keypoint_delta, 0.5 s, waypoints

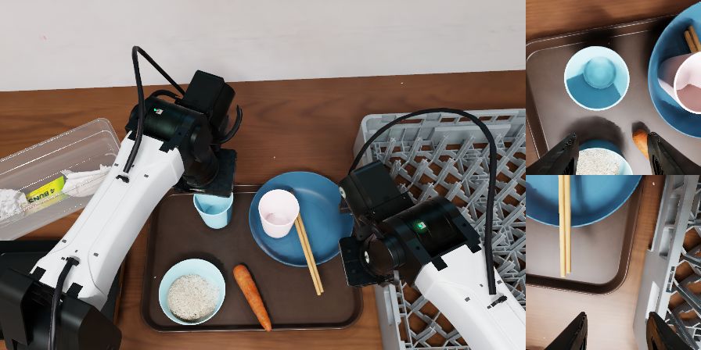R 143 689 235, -4 98 21, 99 1 17, 34. L -97 680 374, 7 97 24, 99 -3 -14, 41. Camera 879, -2 87 50, 100 2 0

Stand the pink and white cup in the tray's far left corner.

R501504502501502496510501496 L554520498504498492514501500
